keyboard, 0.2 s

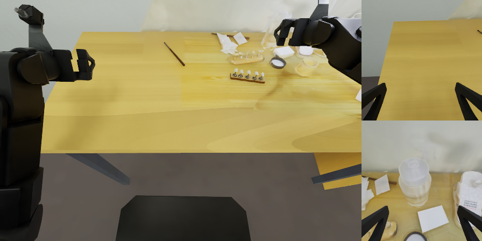R 357 293 500, -2 50 87, 100 -1 3, 97. L -281 290 346, 1 58 82, 100 0 -2, 99. Base. Camera 386, 1 86 51, 100 -1 0

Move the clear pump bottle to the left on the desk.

R> a3 f12 w17 j1 z2
